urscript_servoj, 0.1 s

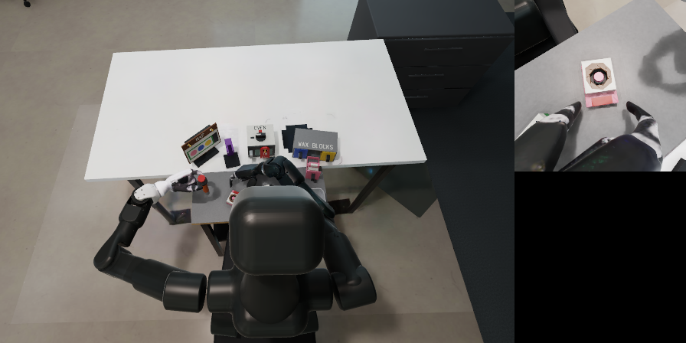R joints -55 -3 33 37 -25 -17 50, 423 104 34, -47 34 -82, 55 83 3, 55, tips 0 86 170, 0 156 180, -12 94 122, -29 102 125, -46 106 121. L joints -28 57 -32 9 -56 -4 -42, 383 221 181, -43 -90 -2, 90 -43 2, 22, tips -2 108 157, -2 156 162, 11 110 106, 31 106 108, 49 108 108. Camera -92 20 1174, 46 0 -89, -2 -100 -1
servoj([-0.9601, -0.0476, 0.5781, 0.6529, -0.4303, -0.3024, 0.8774]) # right
rq_move(104) # right
set_thumb([0.000, 0.086, 0.170]) # right
set_index([0.000, 0.156, 0.180]) # right
set_middle([-0.012, 0.094, 0.122]) # right
set_ring([-0.029, 0.102, 0.125]) # right
set_little([-0.046, 0.106, 0.121]) # right
servoj([-0.4825, 0.9987, -0.5542, 0.1486, -0.9788, -0.0674, -0.7319]) # left
rq_move(192) # left
set_thumb([-0.002, 0.108, 0.157]) # left
set_index([-0.002, 0.156, 0.162]) # left
set_middle([0.011, 0.110, 0.106]) # left
set_ring([0.031, 0.106, 0.108]) # left
set_little([0.049, 0.108, 0.108]) # left

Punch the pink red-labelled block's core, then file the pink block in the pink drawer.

servoj([-0.9413, -0.0460, 0.5927, 0.6345, -0.4410, -0.2905, 0.8633]) # right
rq_move(88) # right
servoj([-0.4832, 0.9960, -0.5572, 0.1445, -0.9769, -0.0639, -0.7294]) # left
rq_move(255) # left
